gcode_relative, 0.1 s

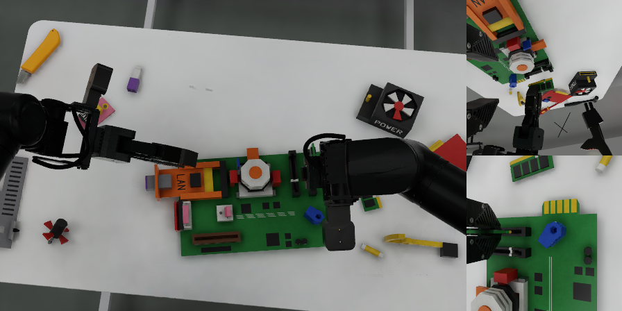R 452 -90 83, 26 5 -96, -16 99 0, 9. L 429 155 169, 3 -88 -47, -21 -47 86, 49. Camera 128 38 1158, 31 3 -95, 10 -99 0

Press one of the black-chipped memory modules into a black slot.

T1 G91 G1 X-0.1 Y-0.1 Z-3.2 A0.0 B0.0 C0.0 S0.0
T2 G91 G1 X0.6 Y0.1 Z0.2 A0.0 B0.0 C0.0 S50.3
